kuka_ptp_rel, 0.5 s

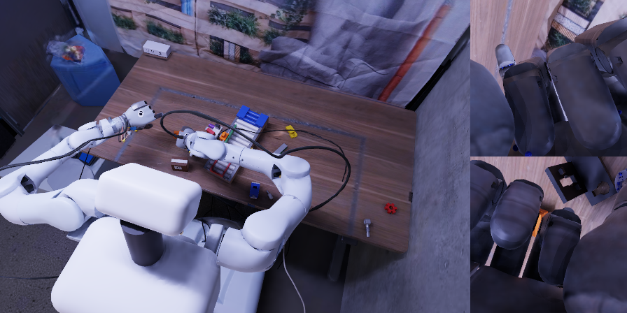R joints 11 -19 -97 -101 -57 -2 42, 461 180 72, 46 -22 -86, -44 -90 -1, 47, tips -55 -135 241, -50 -192 241, -19 -135 143, 4 -133 146, 21 -137 140. L joints 91 67 -15 -106 72 -13 21, 498 371 138, 64 28 -72, 74 -48 47, 50, tips -86 136 217, -86 199 218, -35 142 113, -14 142 110, 7 145 107. Camera -170 -242 1221, 48 18 -86, 34 -94 0

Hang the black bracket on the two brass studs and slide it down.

R: PTP_REL {A1 -0.37, A2 0.31, A3 -0.30, A4 0.57, A5 -0.21, A6 -0.16, A7 -0.23}
R: GRIP(49.2)
L: GRIP(49.6)
